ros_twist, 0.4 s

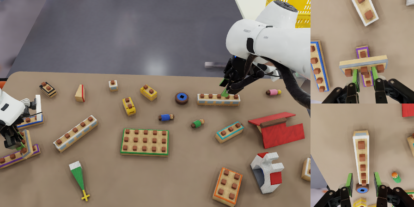R 648 -257 80, -1 27 -96, -100 0 1, 45. L 397 413 79, 0 0 -100, -87 -49 0, 28. Camera 12 -32 778, 62 3 -78, 4 -100 0

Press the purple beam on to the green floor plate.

right_twist: {linear: {x: 0.000, y: 0.000, z: 0.000}, angular: {x: 0.00, y: 0.00, z: 0.00}}
right_gripper: {position: 0.046}
left_twist: {linear: {x: 0.000, y: -0.001, z: 0.019}, angular: {x: 0.01, y: 0.01, z: 0.00}}
left_gripper: {position: 0.052}
